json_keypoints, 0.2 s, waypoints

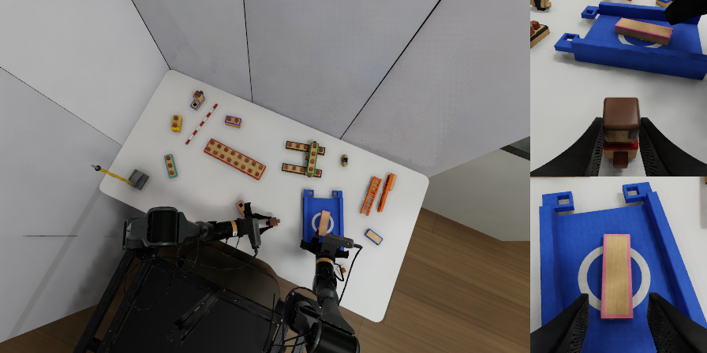R 269 -276 73, 69 13 -72, 20 -98 1, 44. L 226 -74 60, 52 -71 -47, -81 -59 -1, 27. Camera 153 -96 1151, 20 10 -97, 42 -91 0
{"right": {"points": [186.7, -291.5, 159.2, 262.7, -244.0, 73.1, 275.3, -307.2, 73.5]}, "left": {"points": [163.7, 11.2, 117.0, 207.3, -87.8, 60.0, 245.4, -60.2, 60.7]}}

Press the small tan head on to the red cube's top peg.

{"right": {"points": [186.4, -291.1, 158.7, 263.1, -243.5, 73.2, 275.4, -307.4, 73.4]}, "left": {"points": [158.7, 20.3, 93.8, 209.2, -64.8, 25.3, 225.5, -53.1, 25.7]}}
